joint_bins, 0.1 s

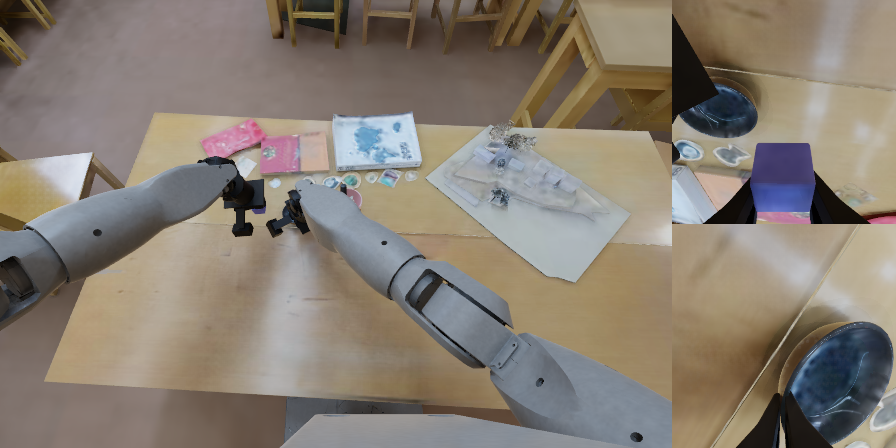R joints -34 7 53 41 62 -9 53, 610 159 43, 23 13 -96, 83 49 26, 3. L joints 51 50 -84 -77 -68 -36 28, 616 273 131, 24 -16 -96, 0 99 -17, 30. Torso joints -132. Base. Head 0 63. Camera 162 58 902, 45 1 -89, 0 -100 -1

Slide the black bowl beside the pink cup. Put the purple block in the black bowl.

127 129 128 125 128 128 129 0 128 128 129 128 128 128 128 30 128 128 128 128 128 128
